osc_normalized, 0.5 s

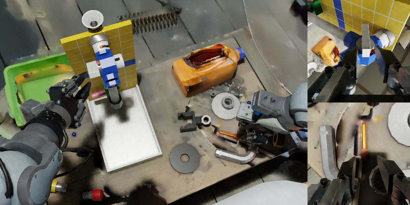R 278 -310 44, 19 20 -96, 76 -65 1, 32. L 458 32 311, 66 -55 -52, 60 -4 80, 24. Camera 100 30 984, 35 -15 -92, -39 -92 0

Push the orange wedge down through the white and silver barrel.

[0.026, 0.025, -0.137, 0.000, 0.000, 0.000, 0.38, 0.000, 0.000, 0.000, 0.000, 0.000, 0.000, 0.53]
